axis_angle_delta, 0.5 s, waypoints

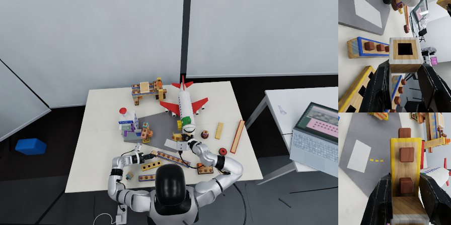R 320 -86 202, 69 45 -57, 68 -12 73, 31. L 265 94 98, 18 -94 -27, -32 -32 89, 31. Camera -83 6 1153, 52 -3 -85, -9 -100 -2

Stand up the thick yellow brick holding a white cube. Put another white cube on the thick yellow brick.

right position: 1.8 4.0 0.9; rotation: -0.05 -0.77 0.64 22.8; gripper: 1.8
left position: -0.9 -5.1 1.9; rotation: -0.55 0.72 -0.43 23.5; gripper: 1.8
